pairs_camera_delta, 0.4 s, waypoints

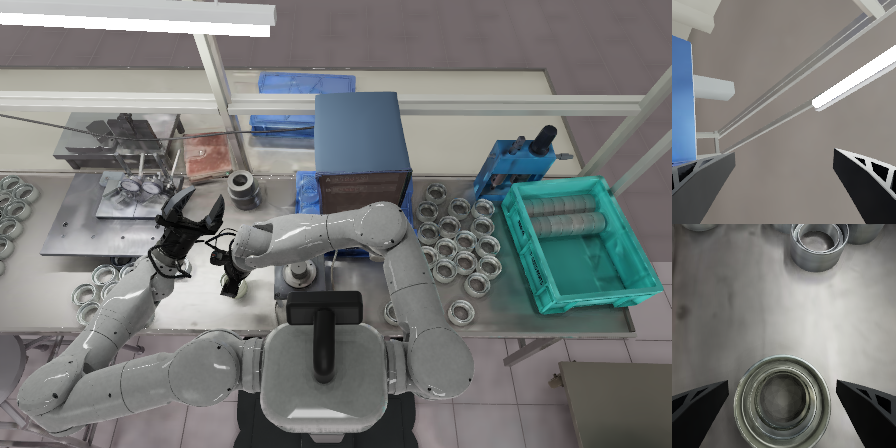R -302 156 1158, -47 41 78, 9 -86 51, 78. L -294 -64 908, 58 -76 -29, -63 -20 -75, 80. Camera 1159, 1 -51 -86

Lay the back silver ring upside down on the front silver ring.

R: position x=+20 y=-17 z=-26 rotation rx=+0.2 ry=-0.1 rz=+0.1 grip=+2 | L: position x=+0 y=+0 z=+0 grip=+1
